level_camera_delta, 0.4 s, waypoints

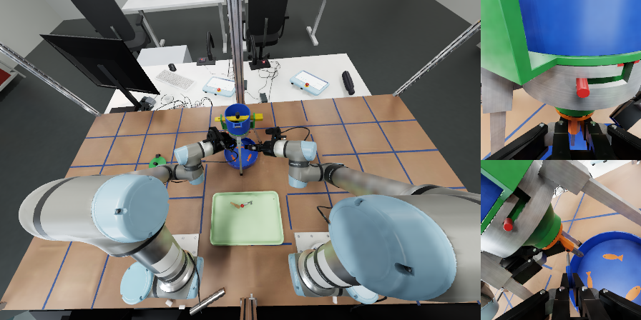R 3 633 360, -79 50 36, 61 68 40, 8. L -44 620 411, 78 36 52, 55 1 -83, 18. Camera 813, -5 91 41, 100 5 0

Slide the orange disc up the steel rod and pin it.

R493500512500500500492 L500500500500500500482
